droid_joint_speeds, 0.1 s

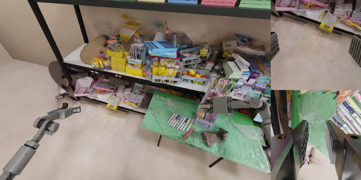R joints -90 79 118 -84 53 65 69, 620 -465 233, 56 26 -79, -82 5 -57, 21. L joints 74 103 -95 -80 8 43 -19, 612 444 230, 75 0 -66, 1 -100 2, 81. Torso joints 103. Base. Camera 60 0 957, 71 1 -71, 0 -100 -1

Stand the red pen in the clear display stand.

[0.20, 0.14, -0.58, 0.23, -0.64, 0.07, 0.23, 0.72, 0.00, 0.00, 0.00, 0.00, 0.00, 0.00, 0.00, 0.00, 0.000, 0.000, 0.000, 0.00]
